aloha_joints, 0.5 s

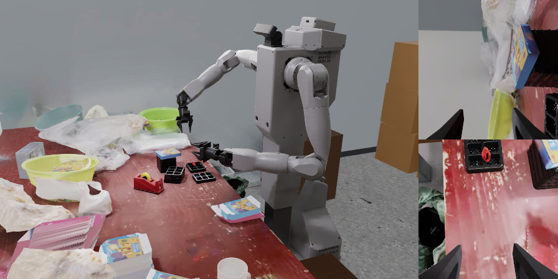R joints -48 -89 79 97 -32 6 56, 422 -456 159, 5 57 -82, 100 -10 0, 49. L joints -2 17 -39 -101 -79 -13 -3, 472 -139 167, 59 -81 3, 1 -3 -100, 47. Camera 1049 1700 920, -32 -88 -34, -94 34 0
[-0.036, 0.292, -0.682, -1.758, -1.373, -0.230, -0.056, 0.52, -0.832, -1.545, 1.381, 1.695, -0.553, 0.104, 0.976, 0.55]

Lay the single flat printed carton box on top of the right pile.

[-0.143, 0.544, -0.524, -1.897, -1.218, -0.329, -0.098, 0.54, -0.832, -1.545, 1.381, 1.695, -0.553, 0.104, 0.976, 0.55]
